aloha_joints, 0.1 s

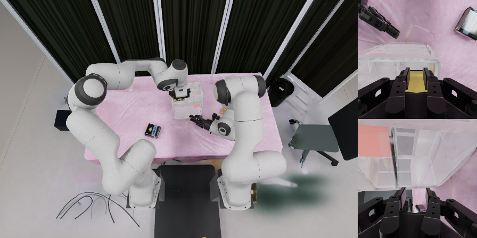R joints 9 58 -5 -132 128 93 -140, 441 -32 91, 51 84 -21, -11 -18 -98, 34. L joints 52 50 -75 -129 68 125 61, 495 54 273, 7 1 -100, -14 99 0, 24. Camera -193 35 1323, 45 2 -89, 1 -100 -2
[0.901, 0.878, -1.309, -2.245, 1.187, 2.183, 1.065, 0.28, 0.154, 1.007, -0.079, -2.305, 2.232, 1.629, -2.451, 0.40]

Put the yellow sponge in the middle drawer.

[0.902, 0.881, -1.307, -2.239, 1.187, 2.180, 1.078, 0.28, 0.154, 1.040, -0.074, -2.274, 2.236, 1.624, -2.453, 0.40]
